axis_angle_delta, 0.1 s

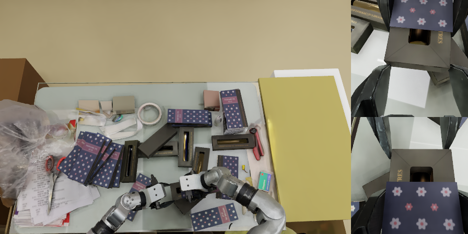R 231 -36 78, -12 60 -79, 99 16 -3, 61. L 221 16 72, 21 -81 -55, -97 -24 0, 52. Camera 77 8 1117, 38 -2 -92, -2 -100 1

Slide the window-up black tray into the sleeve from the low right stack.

right position: -0.4 1.0 0.5; rotation: 0.68 -0.06 0.73 2.6; gripper: 5.6
left position: 0.1 -2.3 1.4; rotation: -0.73 -0.44 -0.52 3.8; gripper: 5.2
